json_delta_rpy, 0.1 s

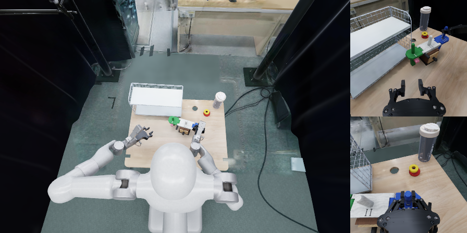R 435 -168 157, 84 -22 -49, -26 -96 -1, 16. L 364 195 216, 62 -63 -47, -71 -70 0, 31. Camera -17 -4 1415, 38 2 -92, 3 -100 -1

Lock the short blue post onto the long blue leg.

{"right": {"position": {"x": -0.1, "y": -0.1, "z": -1.3}, "grip": 0.00}, "left": {"grip": 0.45}}
